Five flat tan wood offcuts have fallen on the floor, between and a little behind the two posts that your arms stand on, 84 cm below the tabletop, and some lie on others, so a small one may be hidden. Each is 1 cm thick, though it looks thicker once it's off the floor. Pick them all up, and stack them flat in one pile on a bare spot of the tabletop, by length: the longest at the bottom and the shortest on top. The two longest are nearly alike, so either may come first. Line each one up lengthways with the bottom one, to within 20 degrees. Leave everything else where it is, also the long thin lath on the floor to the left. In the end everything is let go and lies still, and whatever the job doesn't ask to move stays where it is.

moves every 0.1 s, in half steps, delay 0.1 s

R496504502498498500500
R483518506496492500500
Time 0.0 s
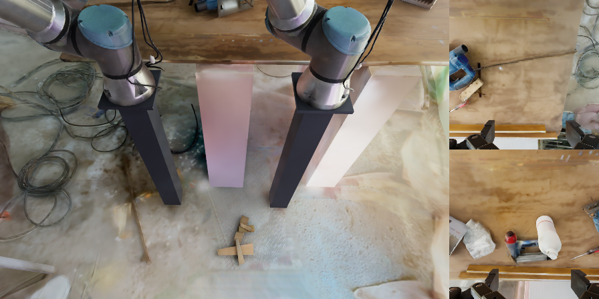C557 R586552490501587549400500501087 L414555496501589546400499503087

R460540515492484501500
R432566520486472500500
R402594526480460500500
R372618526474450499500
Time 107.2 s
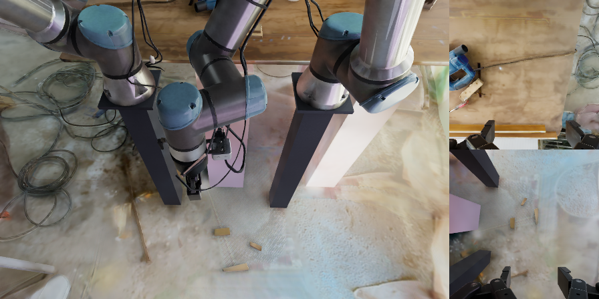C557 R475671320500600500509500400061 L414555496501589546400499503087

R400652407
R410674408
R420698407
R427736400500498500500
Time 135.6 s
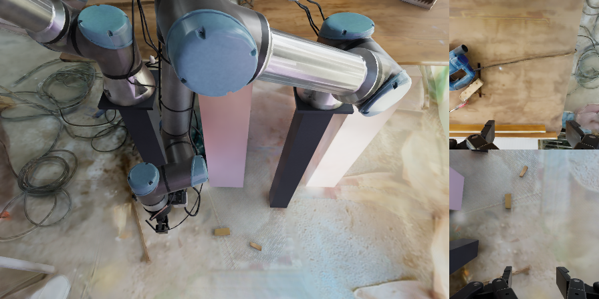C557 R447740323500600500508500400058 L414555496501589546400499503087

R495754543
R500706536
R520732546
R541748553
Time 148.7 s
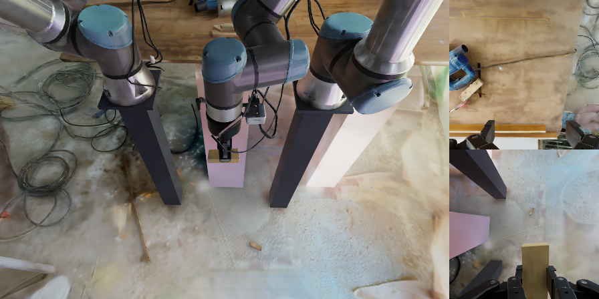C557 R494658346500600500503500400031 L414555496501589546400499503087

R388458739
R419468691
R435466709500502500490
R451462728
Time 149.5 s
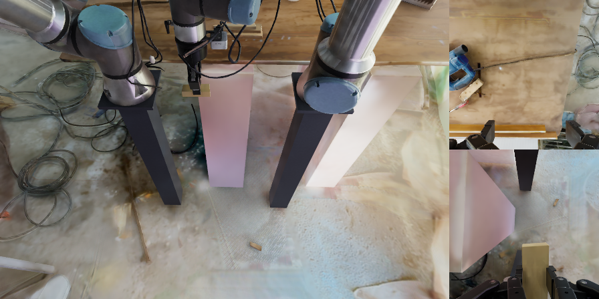C557 R477649399500600500502500400031 L414555496501589546400499503087

R550456758
R545464706
R566462708
R585462701500502500490
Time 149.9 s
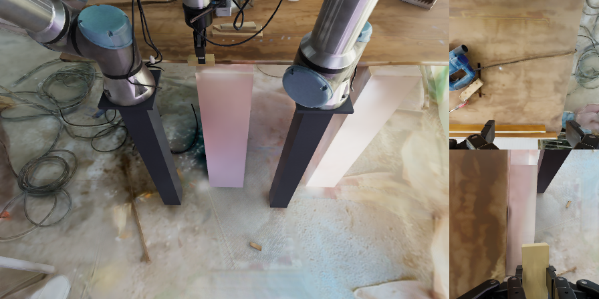C557 R482644426500600500501500400031 L414555496501589546400499503087

R604460705
R621460699
R627460684
R626464658500502500490
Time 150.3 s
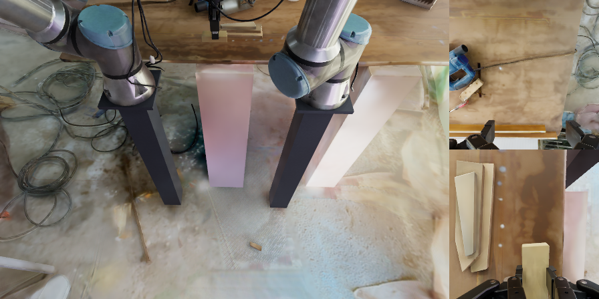C557 R494639450500600500501500400031 L414555496501589546400499503087

R617468631
R599474601
R573482572
R548488545
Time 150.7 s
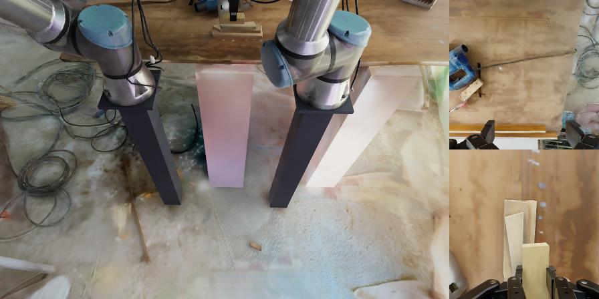C557 R507636465500600500500500400031 L414555496501589546400499503087

R527492527
R514496514
R507498507
R503498506
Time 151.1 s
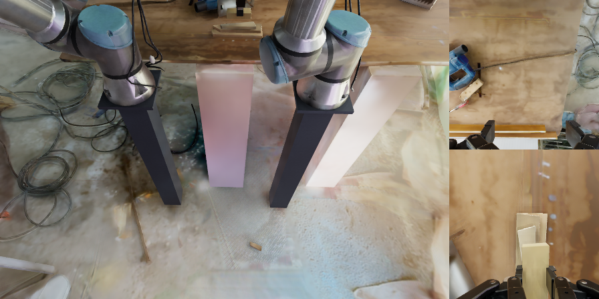C557 R510635468500600500500500400031 L414555496501589546400499503087

R502498504
hold
hold
hold
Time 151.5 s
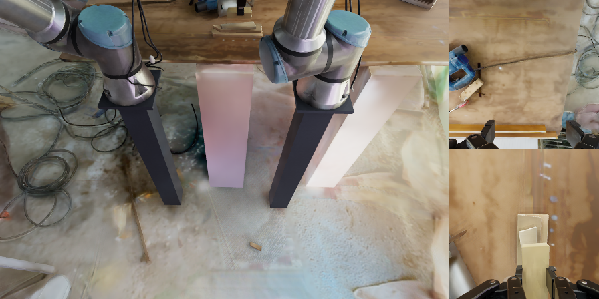C557 R511635469500600500500500400031 L414555496501589546400499503087

R500510500
R500520498
R500528498
R500536498
R500538498
R500540498
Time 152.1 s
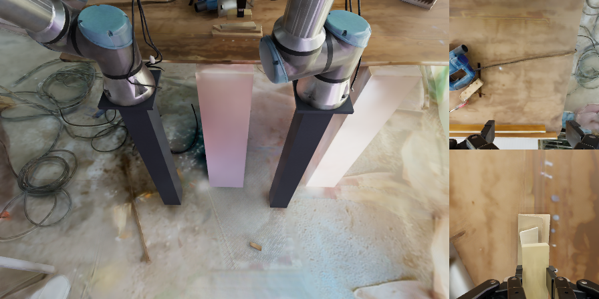C557 R511638469500600500500500400031 L414555496501589546400499503087

R500538498
R500538498
R500534498
R500530496
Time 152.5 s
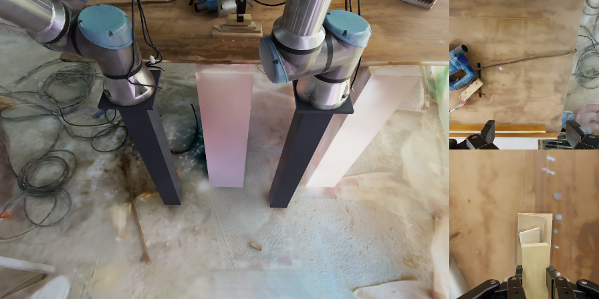C557 R511642469500600500500500400031 L414555496501589546400499503087

R500524496
R500520496
R500514498500500500523
R500510498500500500523
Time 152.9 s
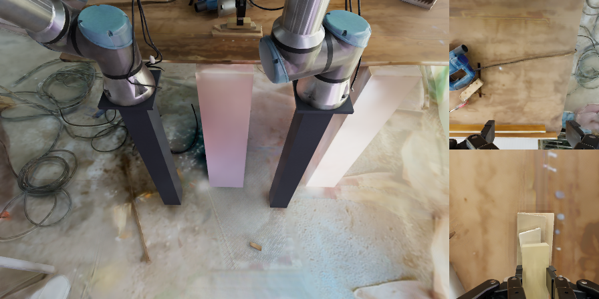C557 R511645469500600500500500400031 L414555496501589546400499503087

R500506498500500500523
R500504498500500500523
R500504496500500500521
R500504496500500500506
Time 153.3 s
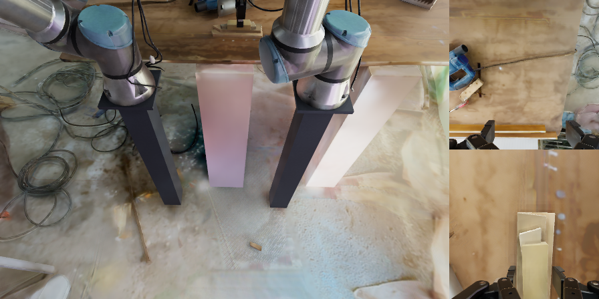C557 R511645469500600500500500400054 L414555496501589546400499503087

hold
hold
hold
hold
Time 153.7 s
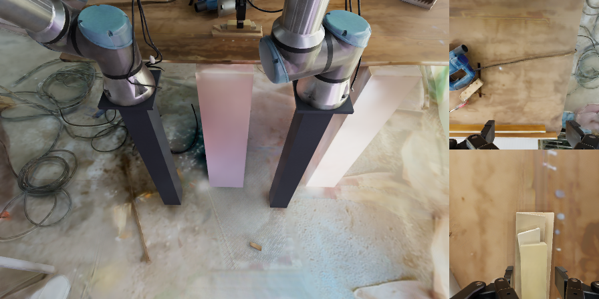C557 R511646468500600500500500400054 L414555496501589546400499503087

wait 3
R500492502
R500484502
R500476502
R500468502
R500464502
R500462502
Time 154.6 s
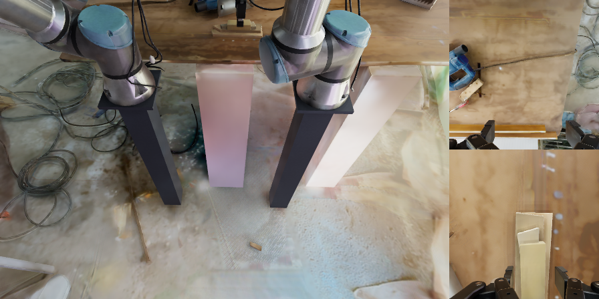C557 R511643468500600500500500400054 L414555496501589546400499503087

R500460502
R500460502
R500460502
R500460502
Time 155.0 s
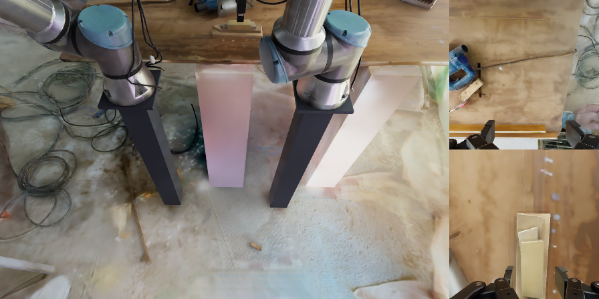C557 R511639468500600500500500400054 L414555496501589546400499503087

R500468502
R500478502
R500486502
R500492502
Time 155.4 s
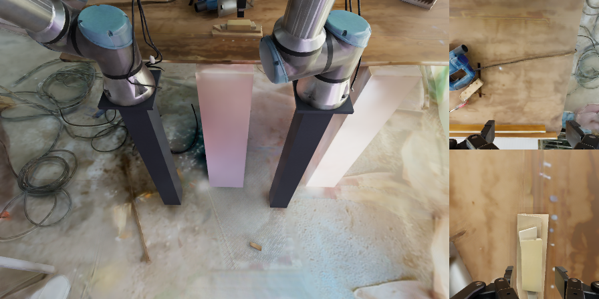C557 R511635468500600500500500400054 L414555496501589546400499503087

R500494502
hold
hold
hold
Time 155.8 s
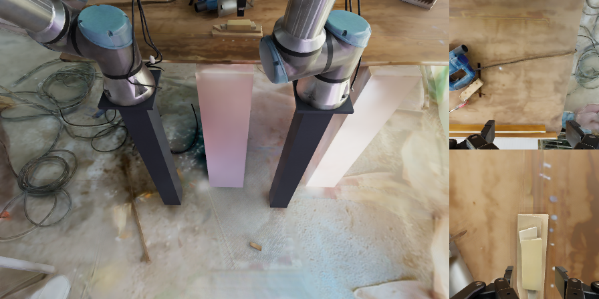C557 R511635469500600500500500400054 L414555496501589546400499503087

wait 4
R495502495
R482506482
R463512464
R440520439
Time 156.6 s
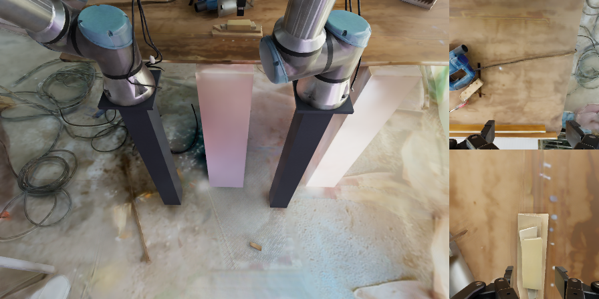C557 R510634468500600501500501400054 L414555496501589546400499503087

R418528409
R398534377498498498500
R387540347
R383546315500496498500
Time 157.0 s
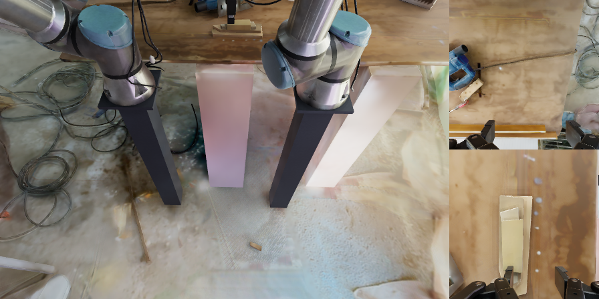C557 R499638457500600500500500400054 L414555496501589546400499503087

R387550286
R398554259500496500500
R428542307
R442544291
